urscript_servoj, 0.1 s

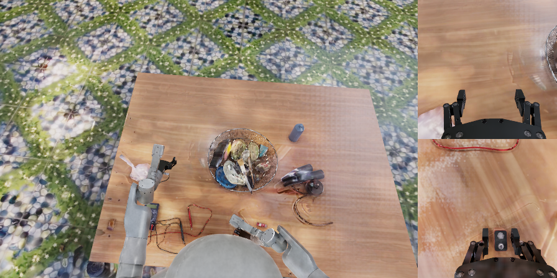R joints 2 40 -47 -94 7 31 26, 293 -110 36, 23 48 -85, 90 -44 0, 32. L joints -7 10 3 -87 -5 38 -8, 571 246 188, 82 -10 -57, -12 -99 0, 69. Camera 66 37 1327, 48 1 -88, 7 -100 3
servoj([0.0281, 0.7064, -0.8200, -1.6487, 0.1171, 0.5351, 0.4466]) # right
rq_move(139) # right
servoj([-0.1193, 0.1726, 0.0448, -1.5171, -0.0871, 0.6673, -0.1416]) # left
rq_move(0) # left

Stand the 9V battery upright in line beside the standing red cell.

servoj([0.0255, 0.7152, -0.8159, -1.6702, 0.1234, 0.5502, 0.4470]) # right
rq_move(133) # right
